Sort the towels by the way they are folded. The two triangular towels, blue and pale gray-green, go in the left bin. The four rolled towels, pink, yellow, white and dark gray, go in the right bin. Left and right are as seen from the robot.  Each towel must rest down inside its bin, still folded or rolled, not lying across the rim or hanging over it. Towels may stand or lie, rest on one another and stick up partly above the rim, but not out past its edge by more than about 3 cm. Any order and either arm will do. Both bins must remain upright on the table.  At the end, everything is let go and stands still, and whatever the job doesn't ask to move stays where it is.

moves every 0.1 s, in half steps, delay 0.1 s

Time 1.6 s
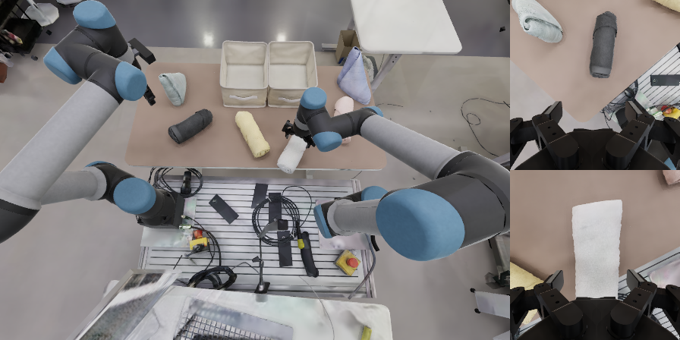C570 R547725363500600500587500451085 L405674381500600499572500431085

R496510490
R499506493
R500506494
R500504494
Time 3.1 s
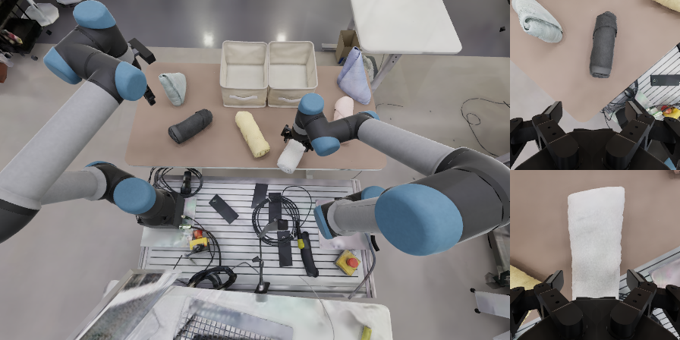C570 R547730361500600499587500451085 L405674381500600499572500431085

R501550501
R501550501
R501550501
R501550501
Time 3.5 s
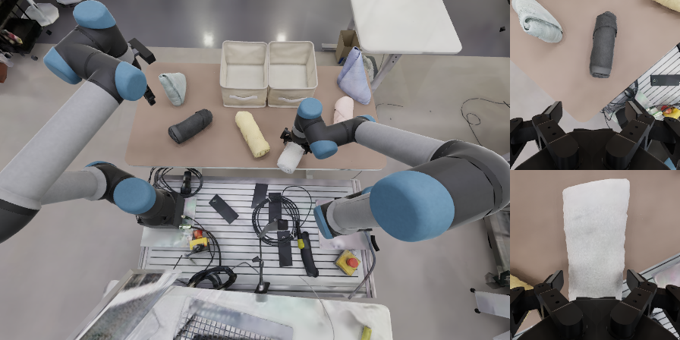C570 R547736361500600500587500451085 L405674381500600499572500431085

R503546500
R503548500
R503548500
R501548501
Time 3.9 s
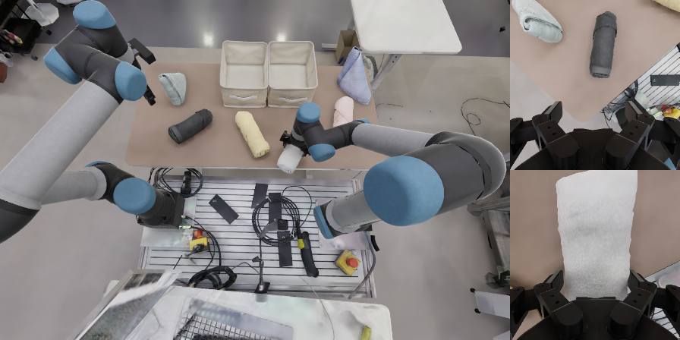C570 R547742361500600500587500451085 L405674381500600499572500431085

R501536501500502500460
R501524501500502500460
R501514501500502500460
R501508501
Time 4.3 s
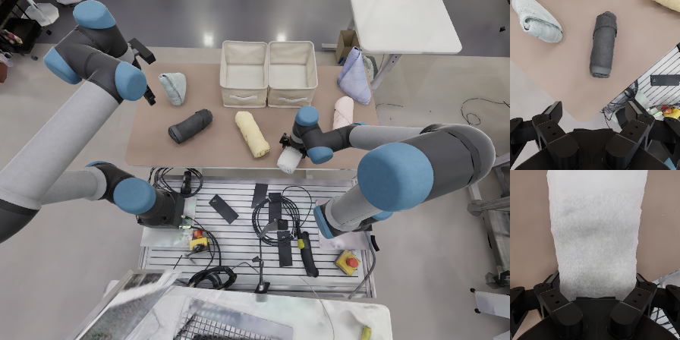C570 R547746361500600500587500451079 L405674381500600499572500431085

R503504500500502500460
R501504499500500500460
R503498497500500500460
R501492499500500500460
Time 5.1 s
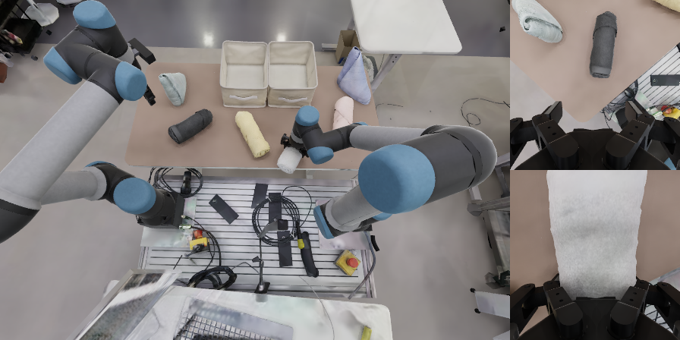C570 R547745360500600499587500451068 L405674381500600499572500431085

R500448503
R500446503
R500446503
R500452503
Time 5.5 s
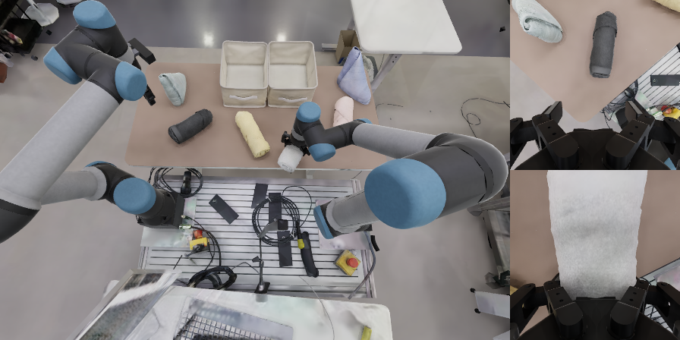C570 R547739360500600499587499451067 L405674381500600499572500431085

R501452504
R500450506
R500448506
R500446506
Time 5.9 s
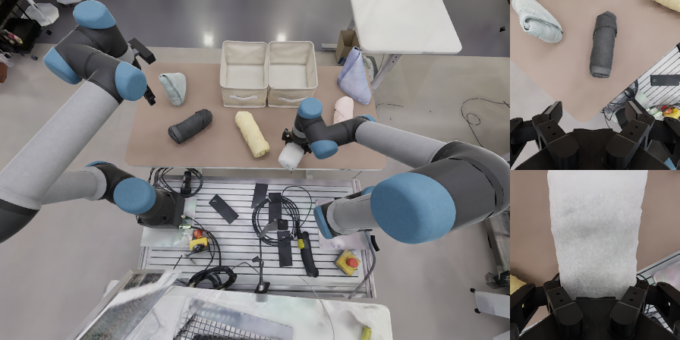C570 R547734360500600499587499451068 L405674381500600499572500431085

R498446504
R500446503
R500446503
R500450503
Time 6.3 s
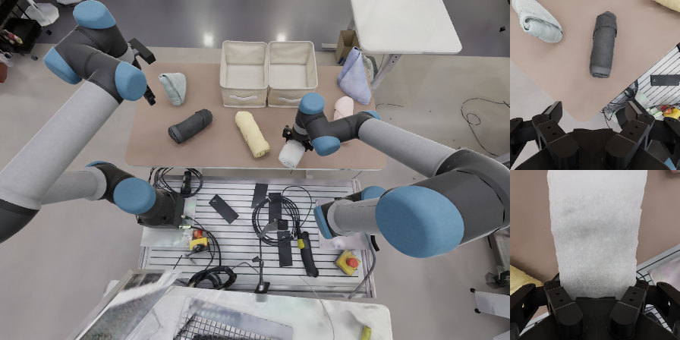C570 R547728360500600499587499451067 L405674381500600499572500431085

R500450503
R501450504
R501462504
R501472504
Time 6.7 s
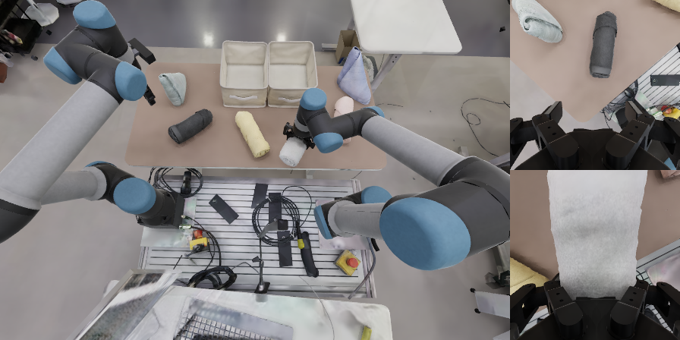C570 R547723360500600499587499451067 L405674381500600499572500431085

R501482504
R500488506
R500492506
R500494503
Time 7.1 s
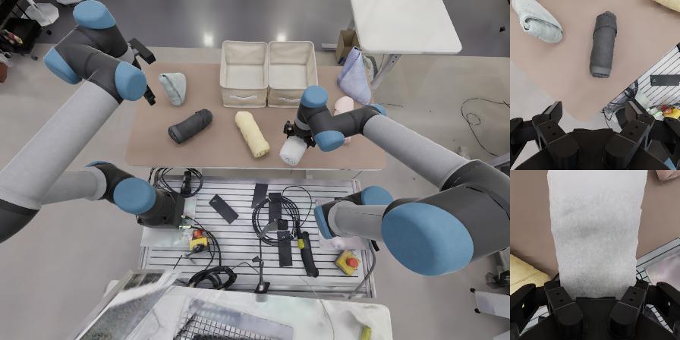C570 R547720360500600499587499451067 L405674381500600499572500431085

R500496503
hold
hold
hold
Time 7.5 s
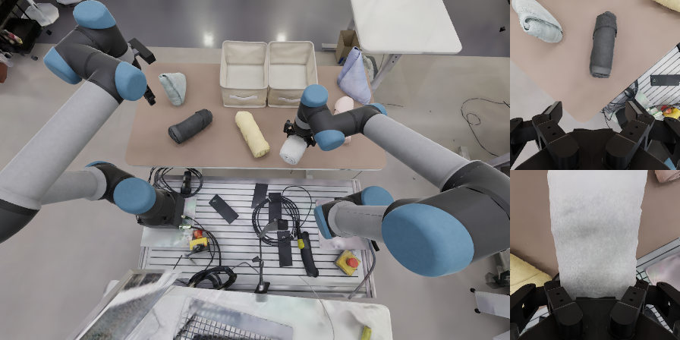C570 R547720361500600500587499451067 L405674381500600499572500431085

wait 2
R501500507
R499490528501496499490
R499478561502492496490
R498464602500486492490
R498454643499480487490
R501446681499474484490
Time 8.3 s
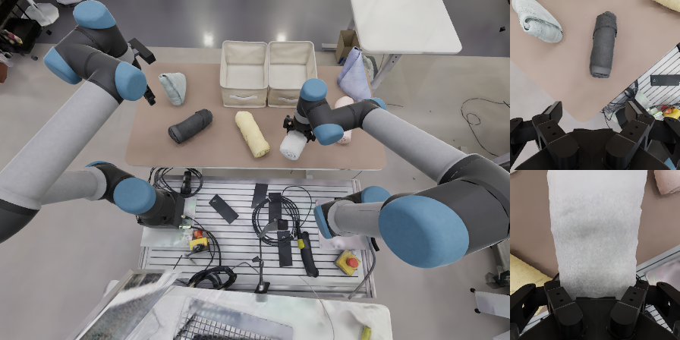C570 R547717367502600500588498453067 L405674381500600499572500431085

R502442715499470482490
R508444742497466479490
R513450760495464477490
R512466703497472481490
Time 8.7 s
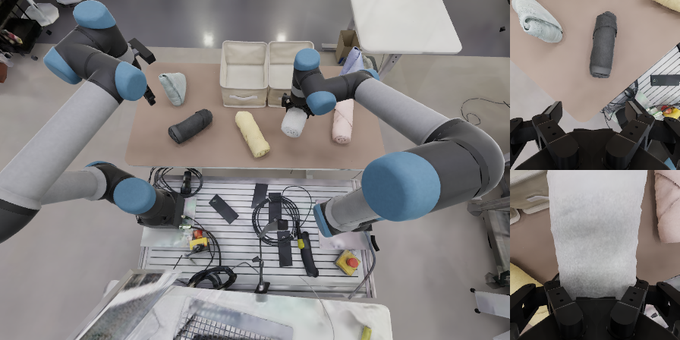C570 R547710391509600501593492464067 L405674381500600499572500431085

R516474707495470480490
R522484710494470481490
R528490726492468480490
R535498731491466478490
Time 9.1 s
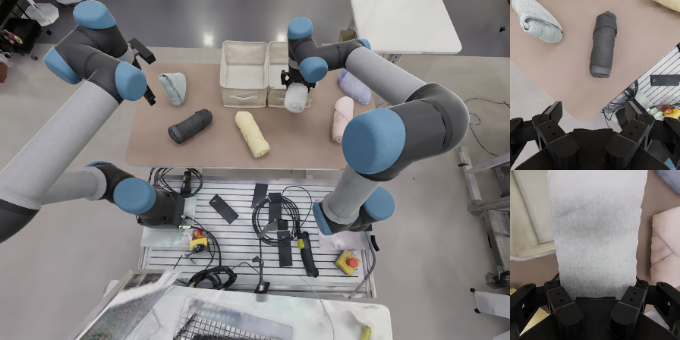C570 R549706418517598501596483476067 L405674381500600499572500431085

R538508723491466478490
R539516703490468480490
R538522674489472483490
R533522640492478485490
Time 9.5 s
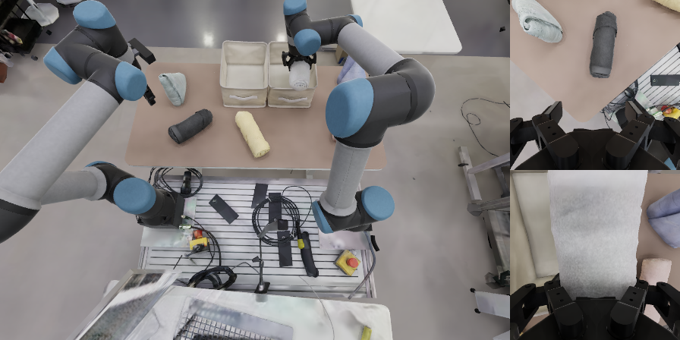C570 R553705445526597501596474490067 L405674381500600499572500431085

R525520602493484490490
R517516563496490493490
R510512534496494496490
R505508517
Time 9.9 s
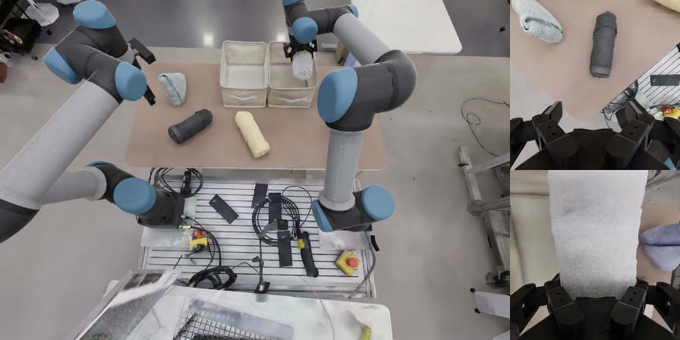C570 R557707459530595500595470498067 L405674381500600499572500431085

R502506509
R501506504
R501506501
R500506500
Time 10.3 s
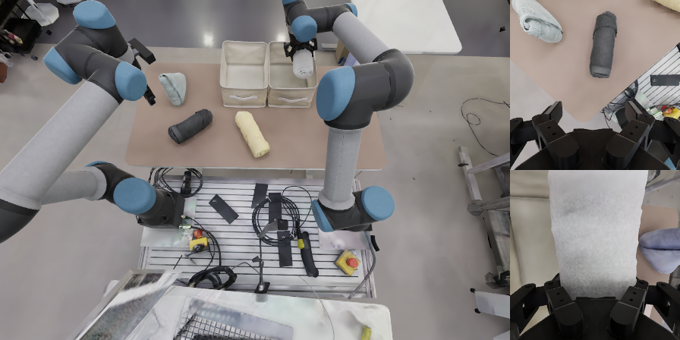C570 R557708460531595500595469500067 L405674381500600499572500431085

R500504500
hold
hold
hold
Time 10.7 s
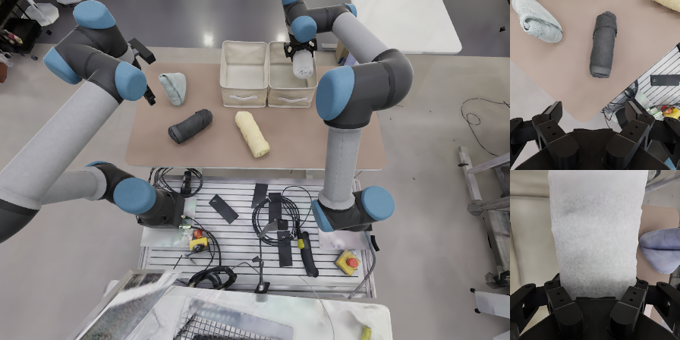C570 R557708460531595499595469500067 L405674381500600499572500431085

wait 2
L504506504
L514522515501502499500
L527548530504502496500
L545578546506504495500
L561608558509506492500
L572634564510508491500
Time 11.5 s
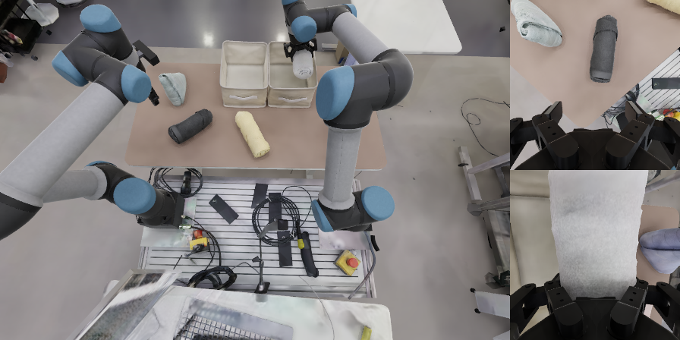C570 R557708460531595499595469500067 L408679384501600501572500430085

L579654563513510488500
L583668555512512486500
L580674543513512485500
L575672529513512485500
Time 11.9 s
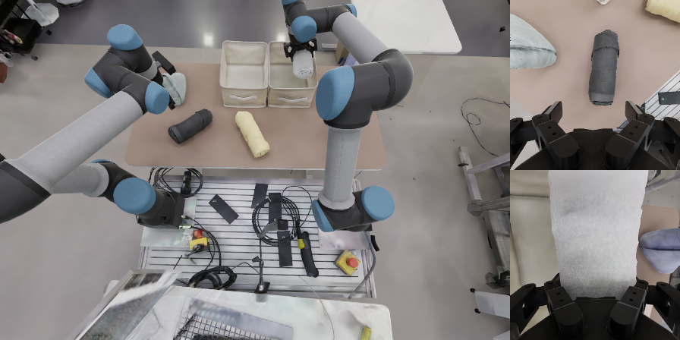C570 R557708460531595499595469500067 L417696391506600506569500428085

L567662514513512485500
L557646502512512486500
L544626492510510488500
L535602487509510489500
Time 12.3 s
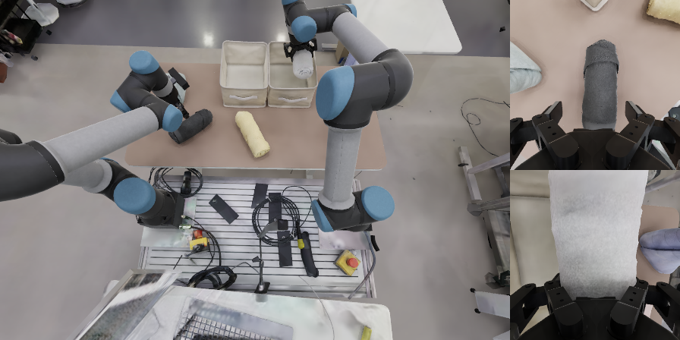C570 R557708460531595499595469500067 L425716394512599511565500424085

L523574487506508492500
L516546491504504496500
L509526495
L506514497
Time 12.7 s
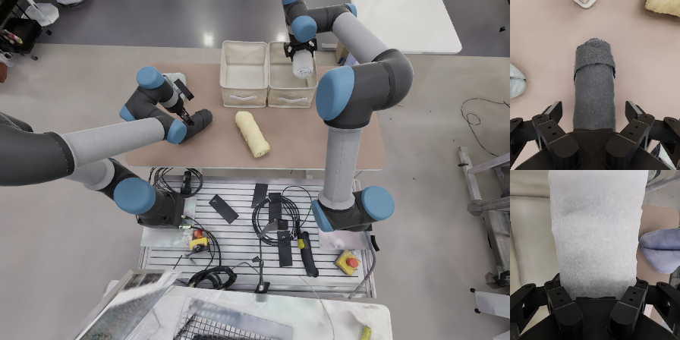C570 R557708460531595500595469500067 L428726393516598513563500422085

L504508499
L503504500
hold
hold
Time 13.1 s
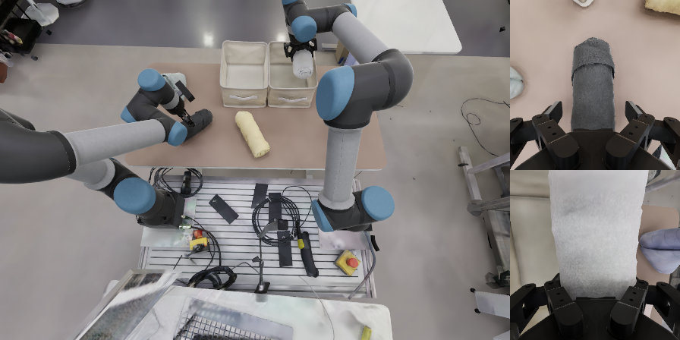C570 R557708460531595500595469500067 L429727392516598513563500422085

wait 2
R500512500 L500506500
R500524500 L500512500
R500536500 L499518501
R499546499 L499524501500502500500
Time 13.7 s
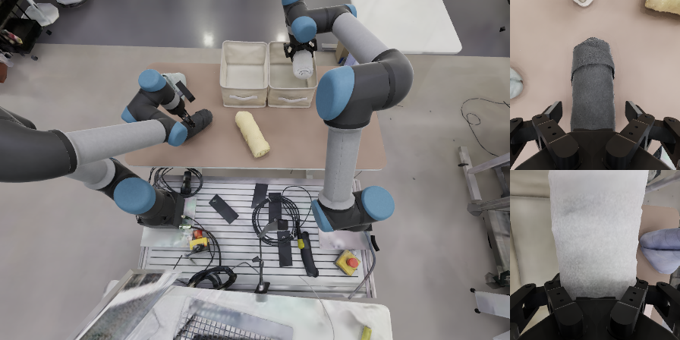C570 R557709460531595500595469500067 L429728393516598514563501422085

R499552499 L499526501
R499556499 L497528500
R499558499 L497528500
R497556500 L497526500
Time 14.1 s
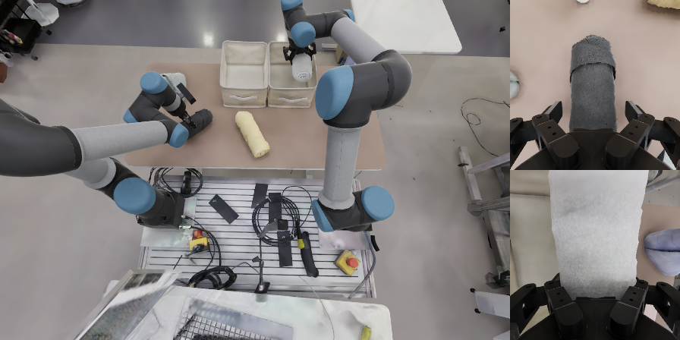C570 R557714460531595500595469500067 L429731393516598513562501422085

R497556500 L497526500
R497556500 L497526500
R499558499 L497528500
R499558499 L497528500
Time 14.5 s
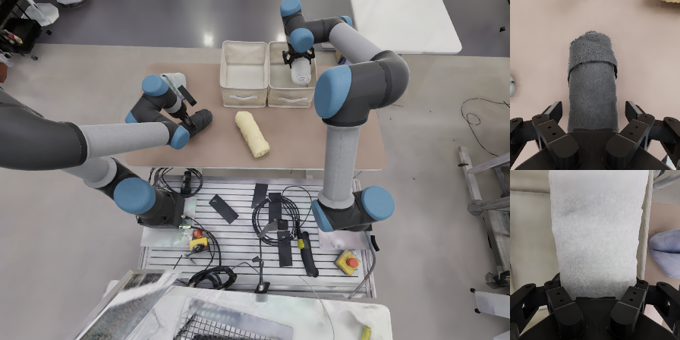C570 R557719460531595500595469499067 L429734393516598513562501422085

R499560499 L497528500
R499560499 L497528500
R499560499 L499528501
R499558499 L499528501
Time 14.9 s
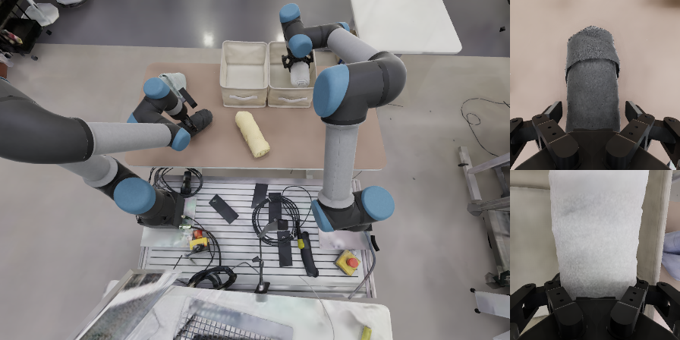C570 R557725460531595500595469499067 L429738393516598513562501422085

R499558499 L499528501
R499558499 L497528500
R499558499 L497528500
R499558499 L497528500
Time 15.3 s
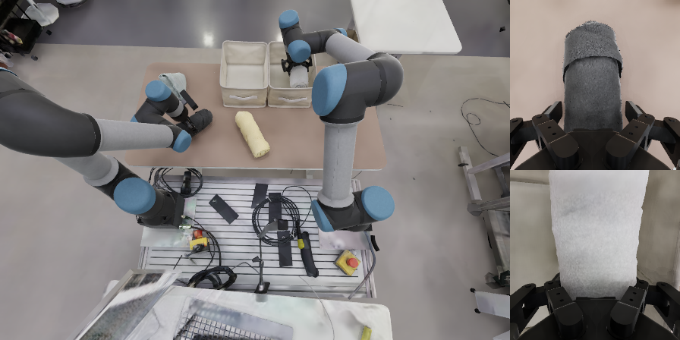C570 R557731460531595500595469499067 L429741393516598513562501422085

R499558499 L497528500
R499560499 L497528500
R499558499 L499526499
R499546499500500500518 L499520499499500499460
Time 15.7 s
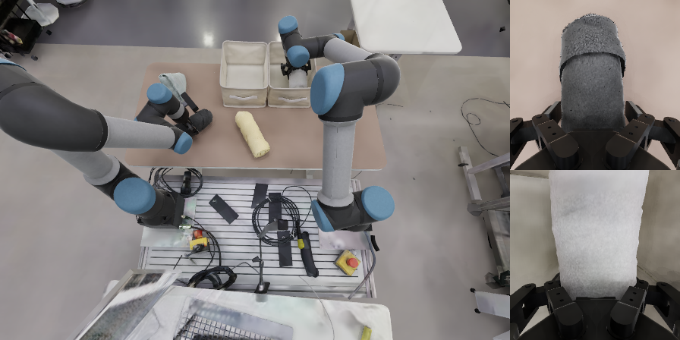C570 R557737460531595500595469499067 L429744393516598513562501422085

R499534499500500500518 L499512499499500499460
R499522499500500500518 L497506500499500499460
R499516499499500499518 L497504500
R499512499497500500515 L497502500500500500460
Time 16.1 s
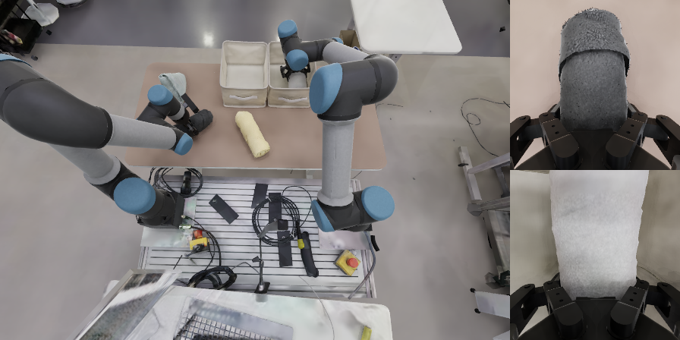C570 R557740460531595501595469499077 L429746393516598513562500421072

R500510497 L497502500500500500460
R497502497 L497498500500500500460
R496492498 L499492499500500500460
R493478501500500497500 L499482499500500500460
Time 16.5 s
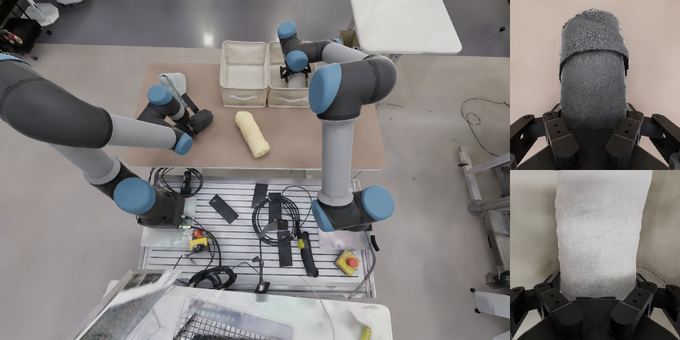C570 R557742460531595500595469500085 L429746393517598514562500421067

R490466501 L499472499499500501460
R489458502 L497464500
R494450503501500483500 L499458501
R503446503503500470500 L500454503
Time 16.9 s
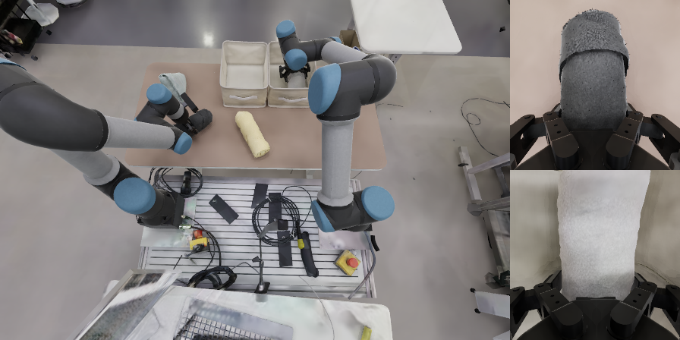C570 R556740460532595499595468500085 L428744392516598513562500421066

R511448503502500458500 L501452504
R520452504502500446500 L501450504
R524458502501500445500 L501450504501490499490
R527462503500498443500 L501450504501482499490
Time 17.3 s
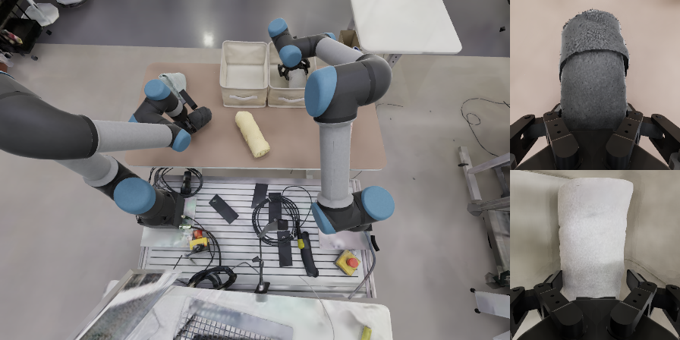C570 R557735460546589499589454499085 L428739392516598512562500422066

R518460502502498458500 L501450504501468499490
R508456503501498472500 L503450506501458499490
R497454503500500489500 L503448506501450499490
R491452502501500501500 L503448506501446499490
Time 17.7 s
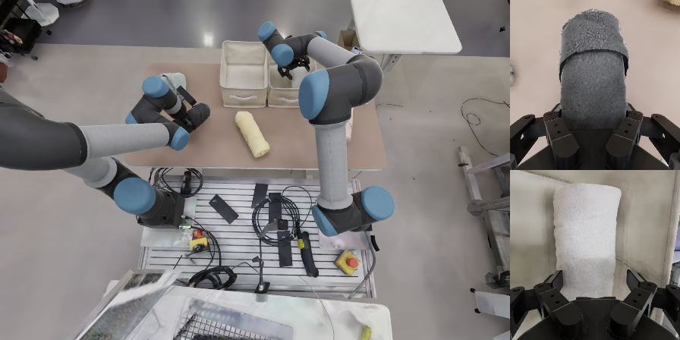C570 R559731460562578499578438500085 L428734392514598514570500429066

R486450502501500516500 L501448504501444499490
R483448502502500526500 L501448504503442500490
R481444503501500534500 L501450504503442500490
R481444503503500538500 L501450504503442500490
